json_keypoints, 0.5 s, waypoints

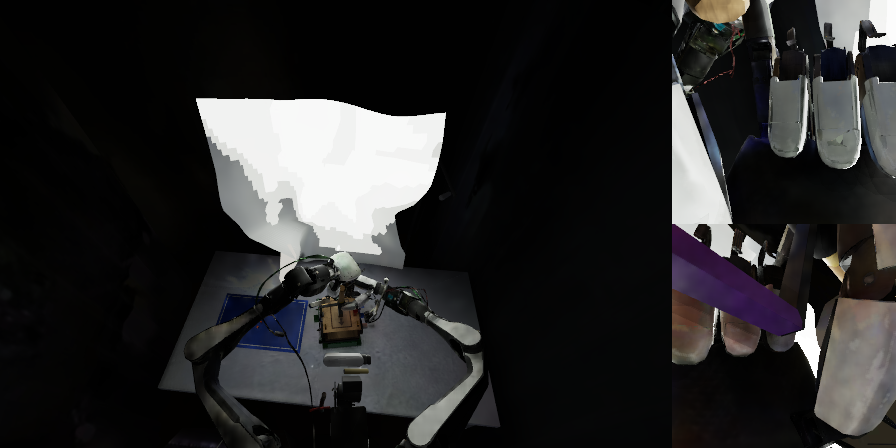R 427 -14 211, -52 78 34, -83 -56 1, 23, tips 43 97 69, 47 47 75, 26 76 6, 41 75 -7, 54 72 -21. L 429 -19 311, -38 -35 -85, 67 -74 0, 39, tips 45 -103 69, 44 -39 72, 25 -71 7, 30 -78 -18, 50 -69 -22. Camera -42 23 1209, 64 -3 -77, -3 -100 1
{"right": {"points": [489.4, -108.1, 169.7, 445.0, -2.1, 210.6, 409.1, -26.2, 211.0], "thumb": [43.5, 96.5, 68.7], "index": [46.5, 46.6, 74.8], "middle": [26.0, 75.7, 6.5], "ring": [40.7, 74.6, -7.5], "little": [54.3, 72.2, -21.3]}, "left": {"points": [474.6, 23.6, 413.5, 448.2, -40.2, 311.1, 408.8, 3.2, 311.0], "thumb": [44.6, -102.8, 69.0], "index": [44.4, -38.6, 71.5], "middle": [25.4, -71.1, 6.7], "ring": [29.9, -77.7, -17.6], "little": [50.4, -68.9, -21.7]}}

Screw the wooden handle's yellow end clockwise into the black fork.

{"right": {"points": [489.3, -108.2, 169.7, 435.4, -8.7, 210.7, 418.8, -19.8, 211.0], "thumb": [43.5, 96.7, 68.7], "index": [46.5, 46.8, 74.7]}, "left": {"points": [440.4, 41.8, 416.3, 458.5, -24.2, 312.6, 396.1, -9.7, 312.3], "thumb": [44.6, -102.6, 69.0], "index": [44.4, -39.1, 71.4], "ring": [30.0, -77.8, -17.6]}}
